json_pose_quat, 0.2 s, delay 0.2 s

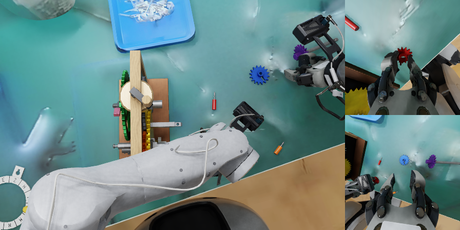R 391 -344 144, 45 30 -84, 21 -95 -22, 41. L 265 -141 21, 6 -12 -99, -87 -49 1, 21. Camera 233 5 946, 17 -5 -98, -30 -96 0
{"right": {"position": [0.391, -0.344, 0.144], "rotation": [0.137, -0.957, -0.077, -0.246], "gripper": 0.041}, "left": {"position": [0.265, -0.141, 0.021], "rotation": [0.038, 0.861, -0.504, 0.058], "gripper": 0.021}}

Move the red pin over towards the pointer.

{"left": {"position": [0.265, -0.140, 0.032], "gripper": 0.036}}
